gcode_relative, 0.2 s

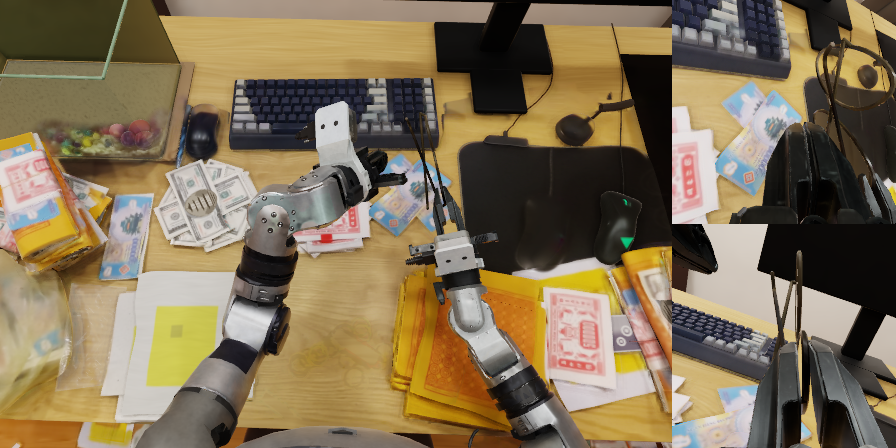R 360 -140 144, 97 20 16, 14 -94 32, 6. L 401 -51 170, 68 -49 -55, -14 -82 55, 0. Camera 80 0 701, 38 1 -92, 4 -100 0

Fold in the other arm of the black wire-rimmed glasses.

T1 G91 G1 X1.2 Y-10.5 Z-1.6 A-1.0 B1.8 C-0.6 S0.0
